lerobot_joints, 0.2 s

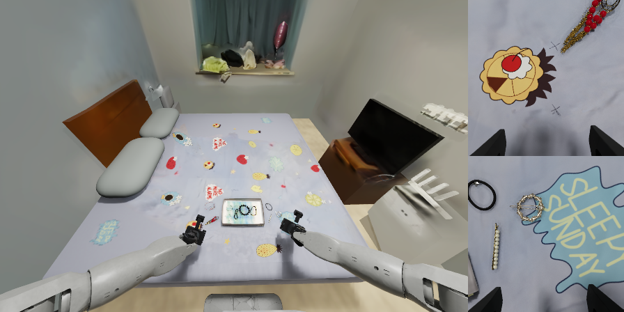R joints -24 -49 76 85 -104 12 -37, 483 -271 125, 57 -6 -82, -40 -89 -21, 59. L joints 23 53 -77 -92 72 19 -38, 438 275 138, 50 6 -87, -24 -95 -20, 59. Torso joints -222. Base. Camera 155 62 1042, 71 0 -70, 0 -100 0
{"right_j1.pos": -23.9, "right_j2.pos": -48.8, "right_j3.pos": 76.1, "right_j4.pos": 85.0, "right_j5.pos": -103.5, "right_j6.pos": 11.8, "right_j7.pos": -37.1, "right_grip.pos": 66, "left_j1.pos": 22.9, "left_j2.pos": 53.1, "left_j3.pos": -77.1, "left_j4.pos": -92.0, "left_j5.pos": 71.8, "left_j6.pos": 19.2, "left_j7.pos": -38.2, "left_grip.pos": 65, "t1.pos": -221.7, "forward.pos": 0.0, "left.pos": 0.0, "turn_left.pos": 0.0}

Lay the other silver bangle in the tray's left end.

{"done": true}
